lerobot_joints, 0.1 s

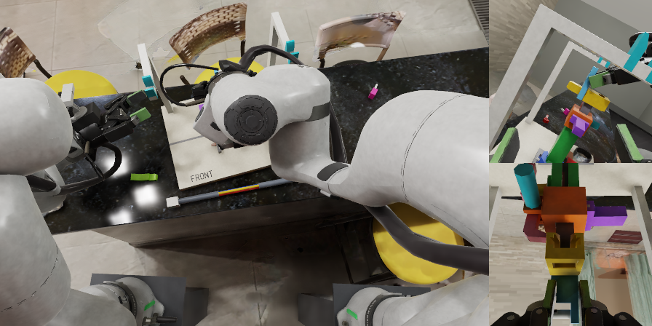R joints 34 0 2 -134 -68 167 -96, 492 80 257, 64 21 -74, -30 96 1, 22. L joints -13 26 43 -147 -100 65 134, 458 253 213, 48 -86 16, -78 -34 53, 86. Camera 75 5 917, 32 2 -95, 4 -100 -1
{"right_j1.pos": 33.7, "right_j2.pos": -0.1, "right_j3.pos": 2.1, "right_j4.pos": -134.0, "right_j5.pos": -68.4, "right_j6.pos": 167.1, "right_j7.pos": -96.1, "right_grip.pos": 25, "left_j1.pos": -13.4, "left_j2.pos": 25.9, "left_j3.pos": 43.1, "left_j4.pos": -147.4, "left_j5.pos": -99.6, "left_j6.pos": 65.2, "left_j7.pos": 134.3, "left_grip.pos": 100}

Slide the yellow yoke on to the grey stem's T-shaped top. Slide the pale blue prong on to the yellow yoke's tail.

{"right_j1.pos": 33.9, "right_j2.pos": -0.8, "right_j3.pos": 2.4, "right_j4.pos": -134.9, "right_j5.pos": -67.8, "right_j6.pos": 166.6, "right_j7.pos": -96.3, "right_grip.pos": 0, "left_j1.pos": -13.4, "left_j2.pos": 25.9, "left_j3.pos": 43.1, "left_j4.pos": -147.4, "left_j5.pos": -99.6, "left_j6.pos": 65.2, "left_j7.pos": 134.3, "left_grip.pos": 100}
